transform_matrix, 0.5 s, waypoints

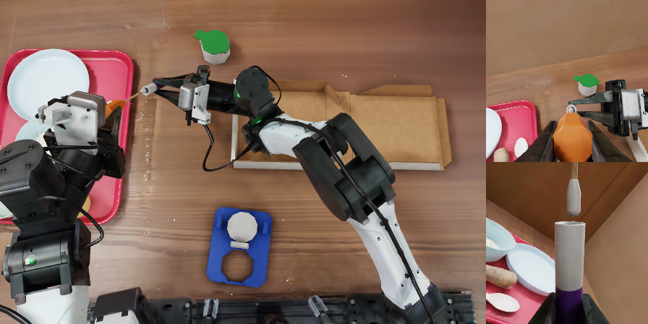R 423 199 163, 17 98 10, 77 -19 61, 15. L 304 240 315, 90 -24 -35, -26 -97 -1, 18. Camera 45 44 905, 29 0 -96, -2 -100 -1
right matrix: -0.619 0.768 0.166 0.423 0.022 -0.194 0.981 0.199 0.785 0.610 0.103 0.163; gripper: 0.015
left matrix: 0.337 -0.262 0.905 0.304 -0.101 -0.965 -0.242 0.240 0.936 -0.010 -0.351 0.315; gripper: 0.018

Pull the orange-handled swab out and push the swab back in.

right matrix: -0.619 0.766 0.173 0.423 0.026 -0.200 0.979 0.199 0.785 0.611 0.104 0.163; gripper: 0.000
left matrix: 0.347 -0.257 0.902 0.311 -0.097 -0.966 -0.238 0.239 0.933 -0.005 -0.361 0.306; gripper: 0.000
